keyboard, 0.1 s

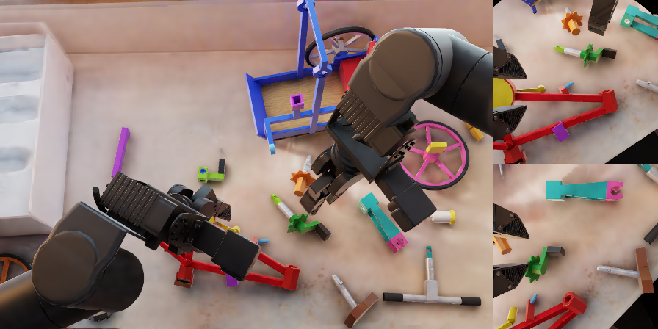R 64 835 220, -21 97 -14, -79 -25 -56, 32. L -97 816 179, 22 97 12, -49 21 -85, 35. Camera 909, -6 94 33, 100 6 0

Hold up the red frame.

L> a9 f4 s17 i2 q5 l1 x3
